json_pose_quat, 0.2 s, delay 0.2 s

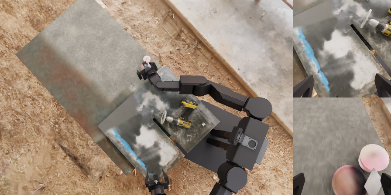R 735 -210 72, 67 -41 -61, -53 -85 -1, 99. L 385 366 325, 41 -58 -71, -81 -58 0, 79. Camera 544 123 1492, 5 -10 -99, -90 -43 -1
{"right": {"position": [0.735, -0.210, 0.072], "rotation": [0.114, 0.863, -0.249, 0.424], "gripper": 0.099}, "left": {"position": [0.385, 0.366, 0.325], "rotation": [0.175, 0.822, -0.420, 0.341], "gripper": 0.079}}

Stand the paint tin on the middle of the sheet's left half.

{"right": {"position": [0.731, -0.216, 0.025], "rotation": [0.120, 0.867, -0.263, 0.405]}, "left": {"position": [0.385, 0.365, 0.325], "rotation": [0.175, 0.823, -0.420, 0.341], "gripper": 0.080}}
